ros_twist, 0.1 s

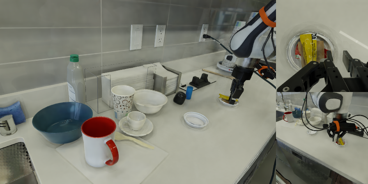R 458 -317 37, 1 1 -100, -49 87 0, 22. Camera 218 498 395, 66 -61 -44, -65 -76 8

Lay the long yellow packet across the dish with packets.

twist: {linear: {x: 0.001, y: -0.001, z: -0.008}, angular: {x: 0.00, y: 0.00, z: 0.00}}
gripper: {position: 0.022}
